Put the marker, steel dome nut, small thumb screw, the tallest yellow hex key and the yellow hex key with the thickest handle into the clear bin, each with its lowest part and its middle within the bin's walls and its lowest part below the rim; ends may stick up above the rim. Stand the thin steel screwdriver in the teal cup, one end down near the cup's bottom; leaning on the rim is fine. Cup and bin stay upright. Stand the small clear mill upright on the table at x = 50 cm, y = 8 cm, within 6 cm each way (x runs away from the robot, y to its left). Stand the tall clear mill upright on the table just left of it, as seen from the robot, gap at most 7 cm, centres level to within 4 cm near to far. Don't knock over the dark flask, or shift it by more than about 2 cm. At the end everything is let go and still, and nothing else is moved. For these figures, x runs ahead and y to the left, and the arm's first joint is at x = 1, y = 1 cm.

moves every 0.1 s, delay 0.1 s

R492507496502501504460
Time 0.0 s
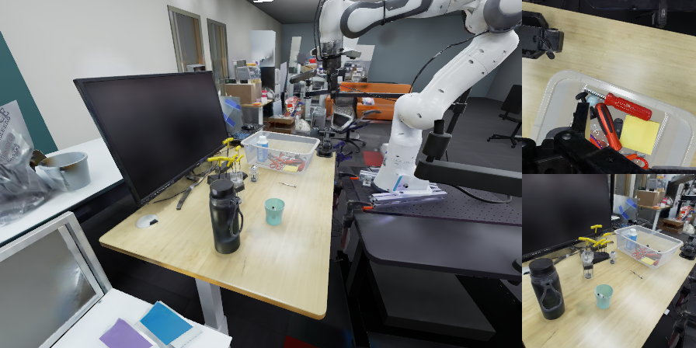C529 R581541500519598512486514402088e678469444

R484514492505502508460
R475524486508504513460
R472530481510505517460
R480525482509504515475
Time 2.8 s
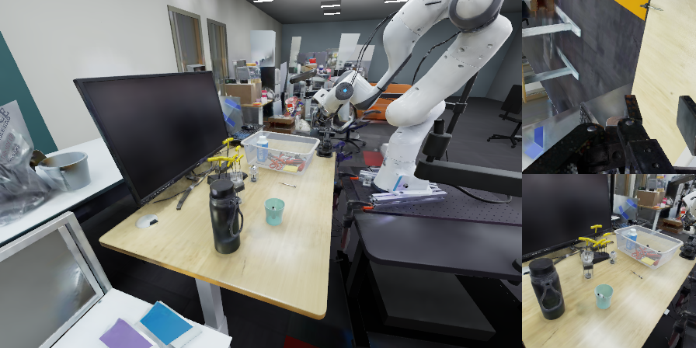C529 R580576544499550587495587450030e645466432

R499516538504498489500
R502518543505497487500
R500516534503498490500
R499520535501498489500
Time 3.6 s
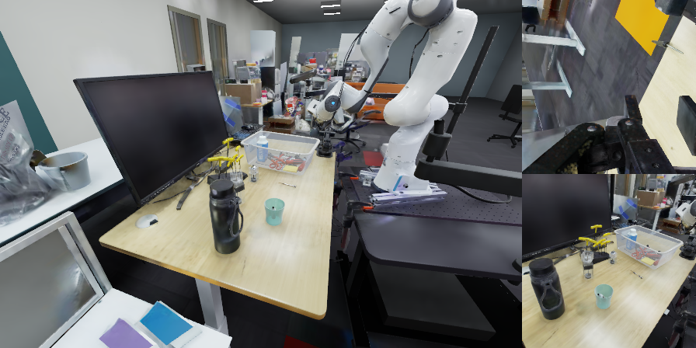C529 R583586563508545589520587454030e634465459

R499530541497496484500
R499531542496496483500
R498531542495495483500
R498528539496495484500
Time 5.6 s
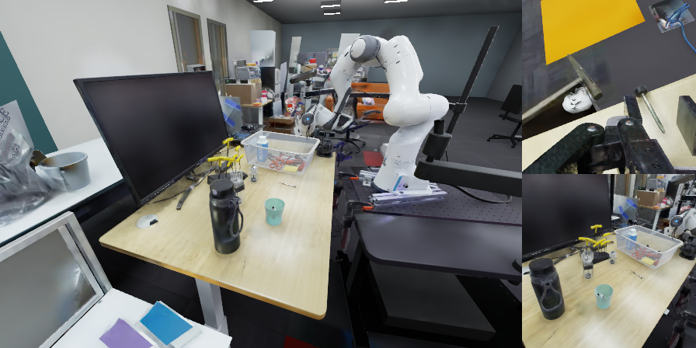C529 R586627611523559577581532451030e622496511

R500514517491492492500
R501512515491492492500
R501511514491491492500
R501510513490491493500
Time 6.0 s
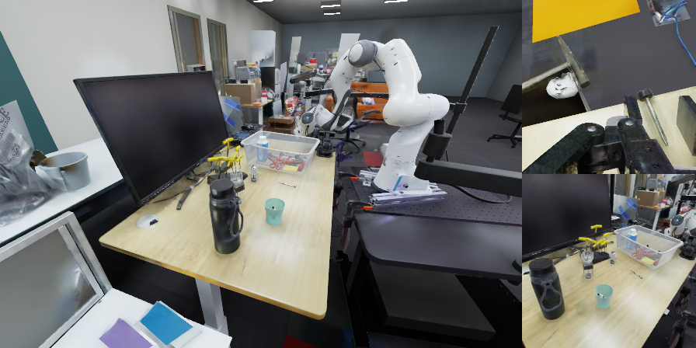C529 R587631615522564574588521456030e623499515

R501510513490491493500
R501509512491490493500
R501509511491490494500
R500507508494493496500
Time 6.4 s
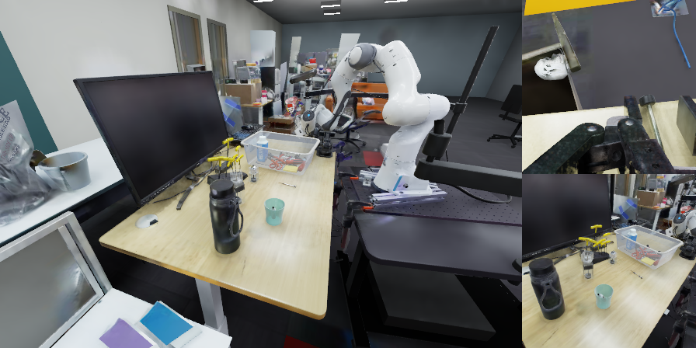C529 R588633617520569570593510464030e625501517

R501507508494493496500
R500506508493492495500
R500506508492492495500
R501505508493492496500
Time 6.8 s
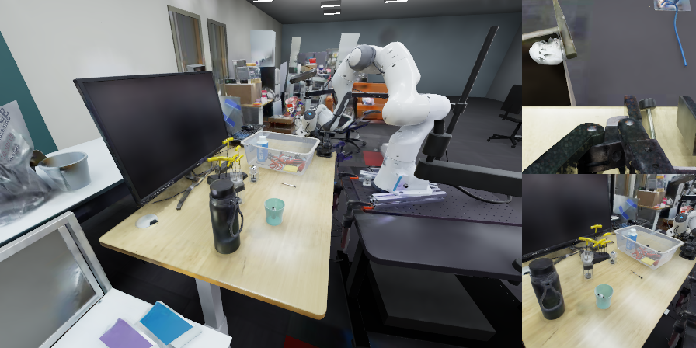C529 R589635619518572567596503471030e626502518

R500504507495494497500
R500503505497497499500
R499502503
R497502502
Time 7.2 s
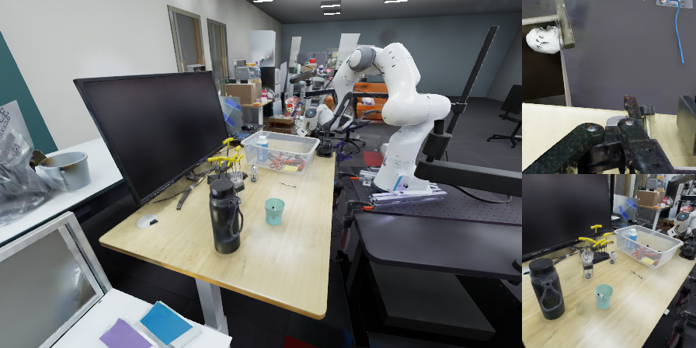C529 R589635620517574565597500475030e627503519

R497501502
R497501502
R497501503
R497501503
R498500503
R498501502
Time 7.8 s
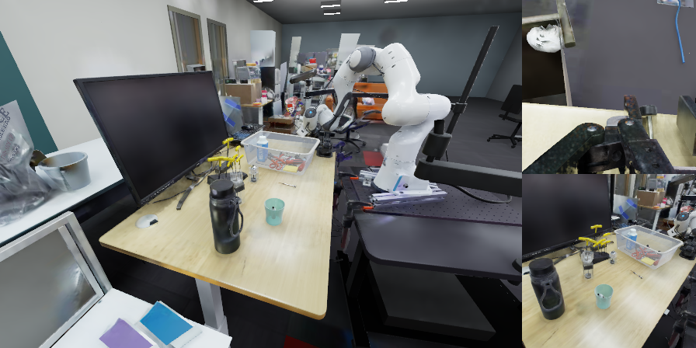C529 R589635620517574565597500475030e627504519

hold
hold
hold
hold
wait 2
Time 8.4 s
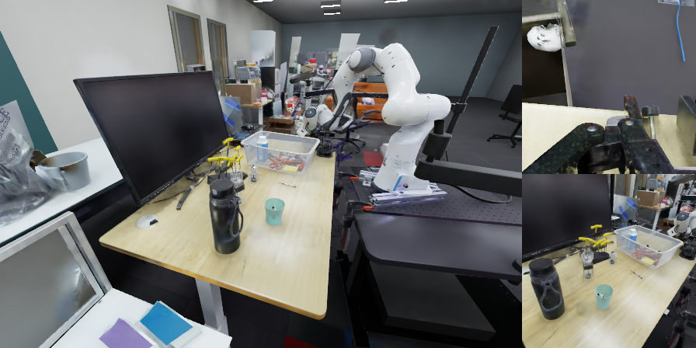C529 R589636620517574565597500475030e627504519

hold
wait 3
R501499502
R501499503
R501499505
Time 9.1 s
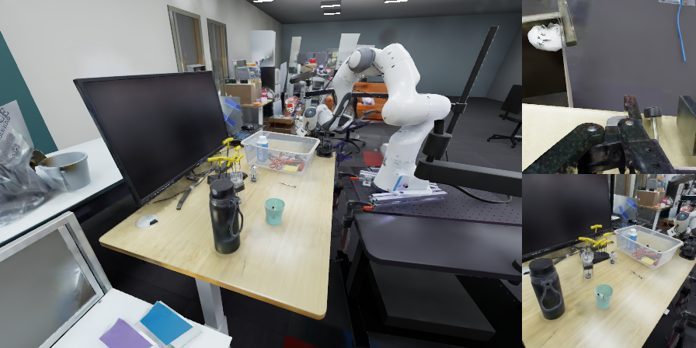C529 R589636621516574565597500475030e627504519

R501500506
R501501505
R501501503
R500501502
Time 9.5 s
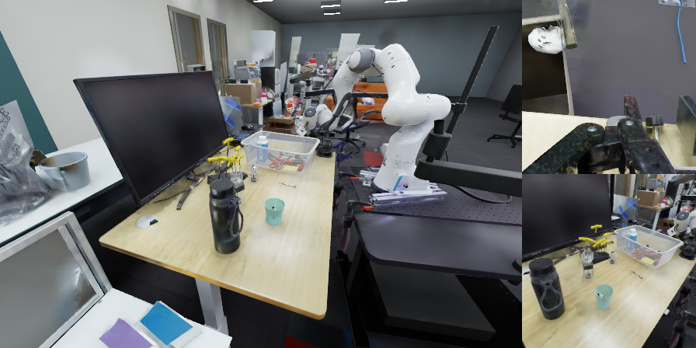C529 R589635622516574565597500475030e627505520

hold
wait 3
R501502500
R501504500
R501505500
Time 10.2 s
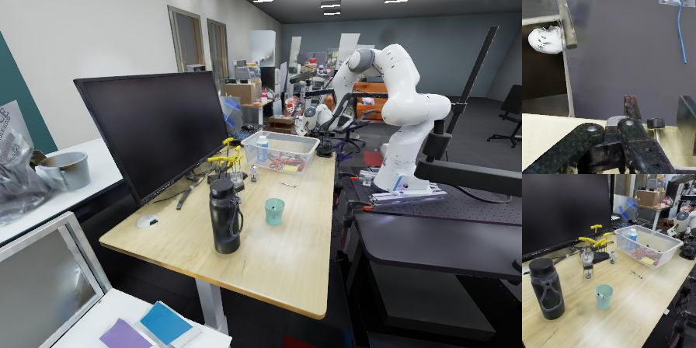C529 R589636622516574565597500475030e627505520

R500505500
R500503501500500500470
R500503500500500500470
R501503500500500500472
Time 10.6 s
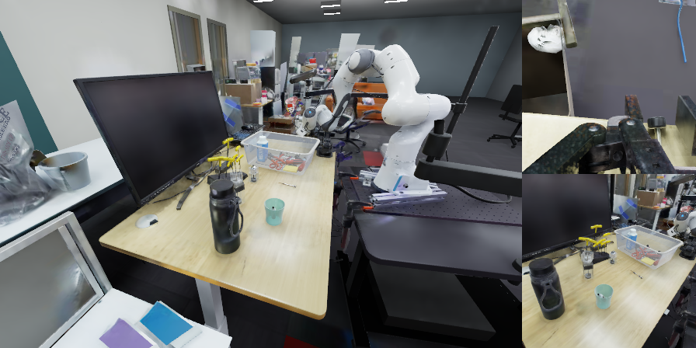C529 R588636623516575565597500475013e627506520

R501503499500500500488
R501503499500500500490
R501503499500500500490
R501503499500500500490
R501503499
R501503499
R501503499
R501503499
R501503499
R501503499
R501503499
R501503499
R501503499
R501503499
R501503499
R501503499
R499498497502501502490
R498493495503502504490
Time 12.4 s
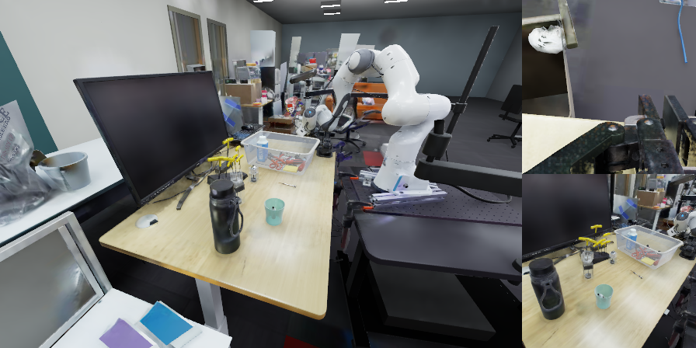C529 R588636623516574565597500475011e627506520

R495490492506503507490
R493488488507504509490
R492486484508504511490
R490483480508505512490
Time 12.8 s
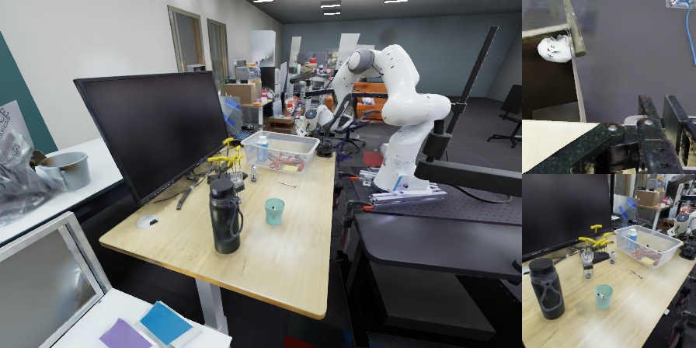C529 R587636623513571569596509472011e627505520

R489479475509506513490
R489476472509506513490
R490473470510506513490
R493469471510507513490
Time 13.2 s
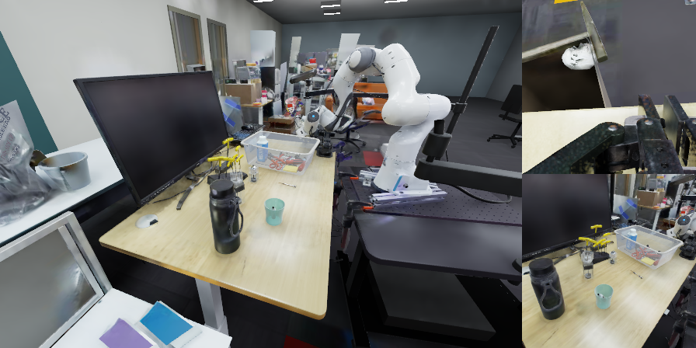C529 R584635618507568573592525468011e627503518

R495464471511508513490
R496461471511508513490
R497457467510508513490
R498455464510509514490
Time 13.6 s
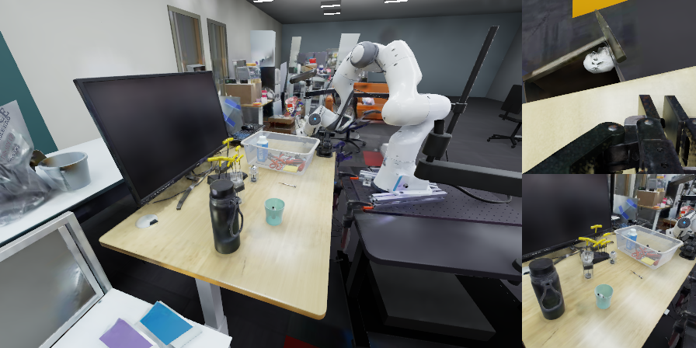C529 R580632611504564577584539463011e626498515

R501451458509510514490
R504449454508511513490
R506446449506511512490
R508444445504512512490
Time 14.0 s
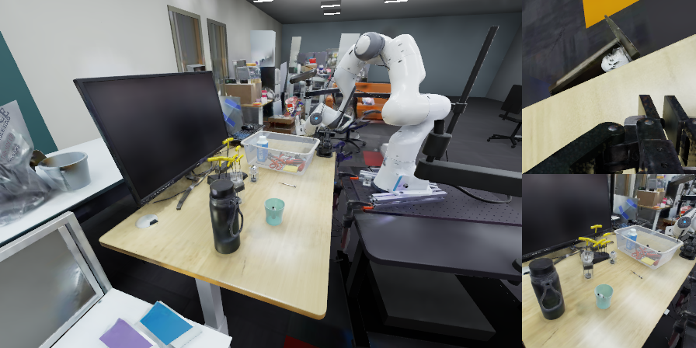C529 R578624601502561579574553457011e627490508

R510442439502515512490
R511439434501516512490
R512450449502512508490
R512450447500512508490
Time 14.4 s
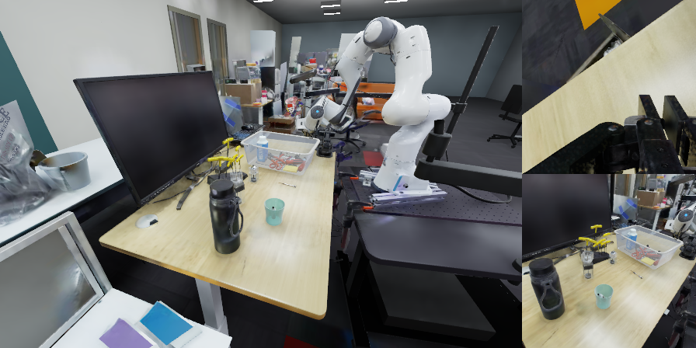C529 R576613585505563577561560447011e628480496

R511451443497514509490
R506448435494516511490
R502443429493517511490
R505452447497511506490
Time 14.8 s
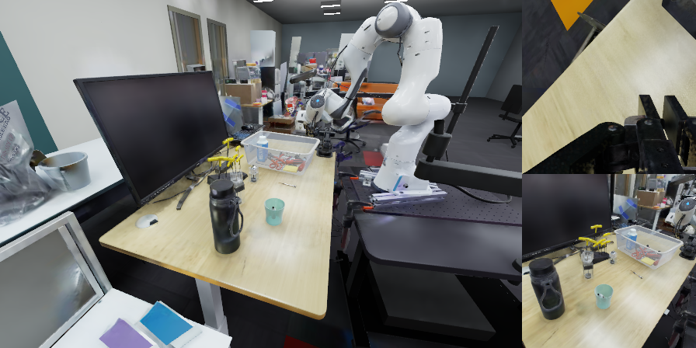C529 R575604570509572569543560432011e630471482

R504456454498509504490
R503464457497509504490
R498468455494509504490
R499472465496507503490
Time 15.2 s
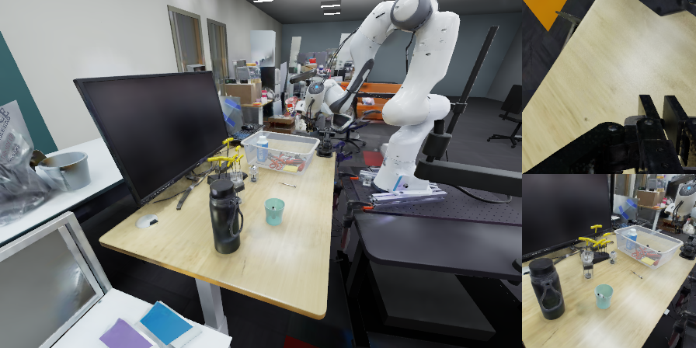C529 R571595558511577563532557424011e631466467

R494472466496506503490
R490474465494507504490
R485473462492507505490
R490476469495505503490
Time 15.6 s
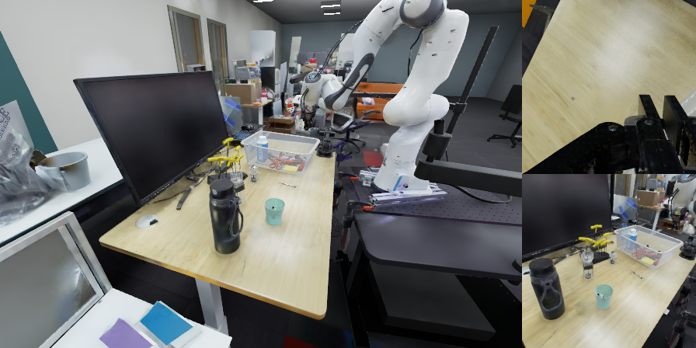C529 R565591548510584554523551417011e632465460

R488478470495505502490
R485480469493506501490
R478481466490507502490
R474484464488507501490
